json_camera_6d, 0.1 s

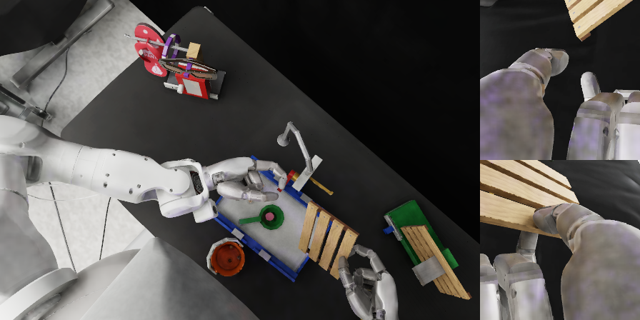R 213 194 732, -69 -67 29, -70 49 -52, 3, tips -36 -93 189, -34 -102 189, -19 -80 96, 0 -82 92, 20 -87 81. L 79 64 738, 84 47 -27, 52 -56 64, 21, tips -42 85 194, -39 112 195, -17 78 100, 1 80 93, 21 83 84. Camera 998, 0 -21 -98
{"right": {"position": [0.213, 0.194, 0.732], "rotation": [-0.207, 0.557, 0.804, -0.698, 0.492, -0.520], "gripper": 0.003, "thumb": [-0.036, -0.093, 0.189], "index": [-0.034, -0.102, 0.189], "middle": [-0.019, -0.080, 0.096], "ring": [0.000, -0.082, 0.092], "little": [0.020, -0.087, 0.081]}, "left": {"position": [0.079, 0.064, 0.738], "rotation": [-0.151, 0.683, 0.714, 0.522, -0.558, 0.645], "gripper": 0.021, "thumb": [-0.042, 0.085, 0.194], "index": [-0.039, 0.112, 0.195], "middle": [-0.017, 0.078, 0.100], "ring": [0.001, 0.080, 0.093], "little": [0.021, 0.083, 0.084]}}

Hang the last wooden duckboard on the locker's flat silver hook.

{"right": {"position": [0.223, 0.199, 0.736], "rotation": [-0.146, 0.599, 0.787, -0.719, 0.483, -0.501], "gripper": 0.000, "thumb": [-0.036, -0.092, 0.189], "index": [-0.034, -0.102, 0.189], "middle": [-0.019, -0.080, 0.096], "ring": [0.000, -0.082, 0.092], "little": [0.020, -0.087, 0.081]}, "left": {"position": [0.079, 0.064, 0.738], "rotation": [-0.151, 0.683, 0.714, 0.522, -0.558, 0.645], "gripper": 0.024, "thumb": [-0.041, 0.085, 0.194], "index": [-0.039, 0.112, 0.194], "middle": [-0.017, 0.078, 0.100], "ring": [0.001, 0.080, 0.093], "little": [0.021, 0.083, 0.084]}}
